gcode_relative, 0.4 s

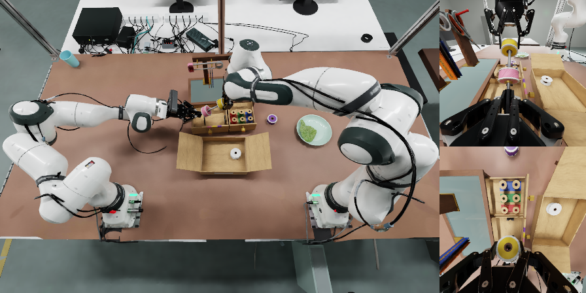R 444 -4 210, -1 23 -97, -100 -8 0, 57. L 431 134 128, 6 -90 -43, -100 -7 0, 18. Camera -110 8 1027, 37 1 -93, 0 -100 -1

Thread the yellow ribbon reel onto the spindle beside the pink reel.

T1 G91 G1 X-0.4 Y0.5 Z0.1 A0.0 B0.0 C0.0 S17.2
T2 G91 G1 X0.9 Y0.7 Z-0.5 A0.0 B-0.2 C0.0 S0.2
